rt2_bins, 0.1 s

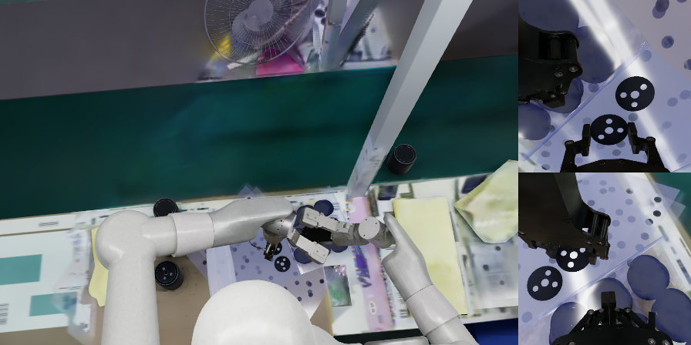R 369 -124 25, 22 71 -67, 96 -29 0, 0. L 347 -50 29, 1 0 -100, -88 48 -1, 45. Camera 33 -3 1293, 40 -2 -92, -9 -100 -2

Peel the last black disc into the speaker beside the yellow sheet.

0 128 128 128 128 128 128 255 130 133 139 128 128 130 114
